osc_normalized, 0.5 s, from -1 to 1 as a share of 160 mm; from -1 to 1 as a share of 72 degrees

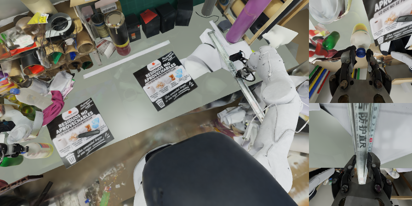R 393 -641 17, 3 0 -100, 2 -100 0, 33. L 423 599 192, -1 0 -100, -26 -97 0, 28. Camera 196 25 991, 24 -10 -97, -39 -92 0

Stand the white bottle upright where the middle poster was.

[0.004, 0.000, 0.281, 0.001, -0.001, 0.001, 1.00, -0.002, 0.007, 0.235, 0.002, 0.000, 0.000, 1.00]
